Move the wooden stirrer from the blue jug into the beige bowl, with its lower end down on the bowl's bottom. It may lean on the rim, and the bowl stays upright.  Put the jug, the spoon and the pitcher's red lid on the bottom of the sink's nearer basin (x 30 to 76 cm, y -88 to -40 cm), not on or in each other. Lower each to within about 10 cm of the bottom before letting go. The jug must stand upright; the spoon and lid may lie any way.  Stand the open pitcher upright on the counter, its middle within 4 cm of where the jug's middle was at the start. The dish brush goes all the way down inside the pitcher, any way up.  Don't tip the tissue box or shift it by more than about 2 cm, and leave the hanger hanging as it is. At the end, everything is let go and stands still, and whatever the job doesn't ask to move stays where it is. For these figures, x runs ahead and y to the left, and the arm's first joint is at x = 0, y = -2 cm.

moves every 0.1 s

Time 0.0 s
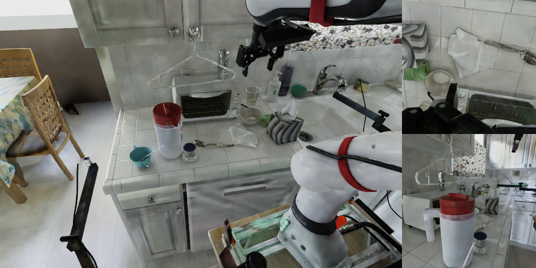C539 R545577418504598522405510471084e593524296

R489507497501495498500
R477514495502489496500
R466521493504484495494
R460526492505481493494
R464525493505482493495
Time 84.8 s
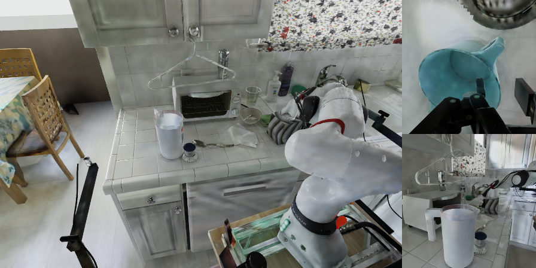C539 R654719520476594525518530406034e616608409

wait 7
R498484500498500497500
R495469499497500494500
R491446496494500490500
R487429491491500488500
R484417484490501487500
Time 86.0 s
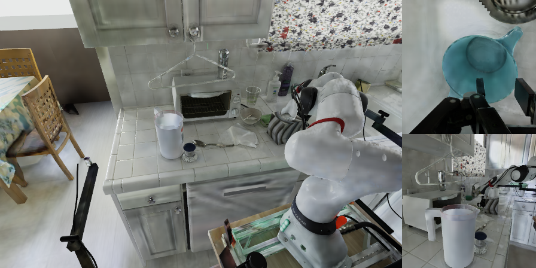C539 R651707524484596523521526406034e612597412

R484412477489501487500
R484414469490502488500
R484417463490502490500
R481421457491502493500e470407478
R486444460493502496500e480429479
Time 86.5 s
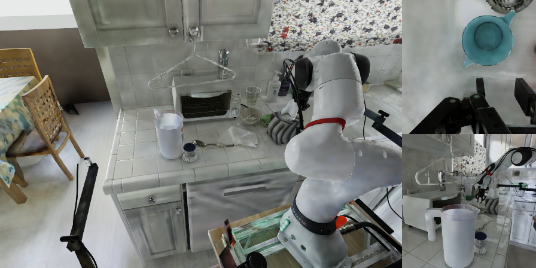C539 R645678523498599516525516404034e601569412

R484444458494502497500
R481443456494502499500
R476435455495502499500
R469428453496502500500
R474445459497502500500
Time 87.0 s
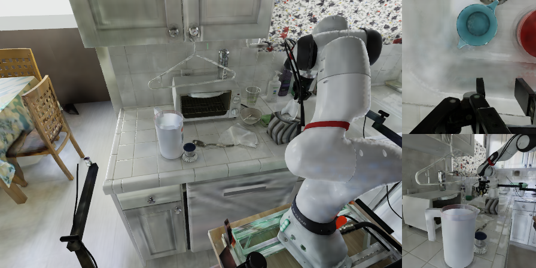C539 R638657516502599513524512404034e594551404

R472446455497502501500
R468450450497502501500
R462448445497503501500
R453448441498503502500
R463462449498503502500
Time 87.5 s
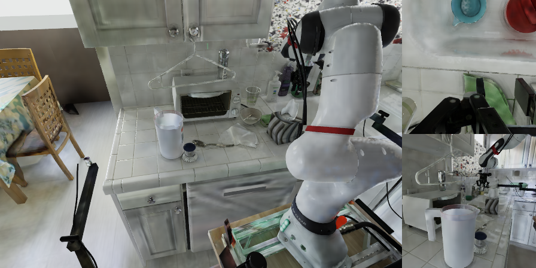C539 R626639507502599512523511403034e588535392

R460465446498503502500
R464473447498504502500
R463477447498504502500
R462478449499504502500
R471483457499503502500
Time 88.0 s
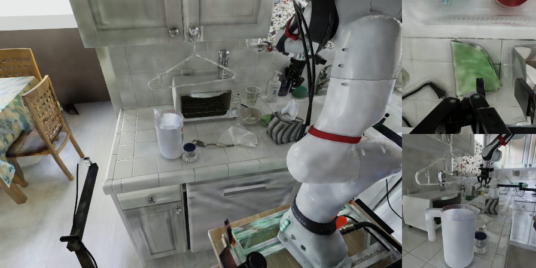C539 R611629495502599511520510403034e583524379

R472485458499503502500
R471487458499504501500
R467487456499504501500
R472490462500503501500
R469490461500503502508
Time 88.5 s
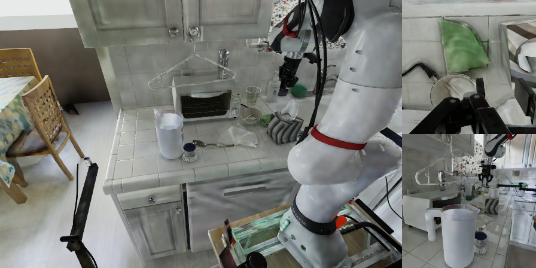C539 R600625486502599510517509402035e582519368

R467490461501503502508
R463490459501504502506
R470492465501503502500
R468493465501503502500
R467494465501503501500
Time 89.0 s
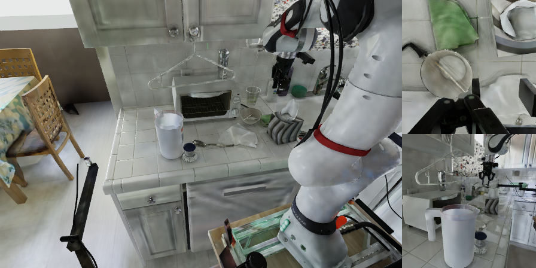C539 R588622477502600510514509401042e581516359

R463494463501504501500
R470496468501503501500
R469496468501503501500
R468496467501503501500
R464497465501504502500
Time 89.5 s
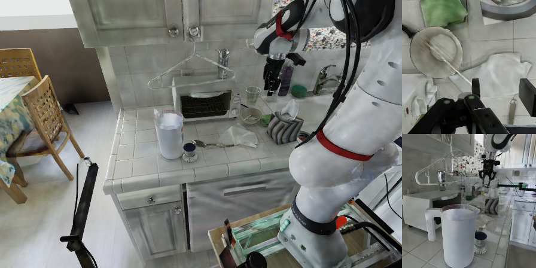C539 R575620470502600509511509401042e581514351

R471498470501503502500
R470498469501503501500
R469499469501503501500
R464499467501504501500
R471500472501503501500
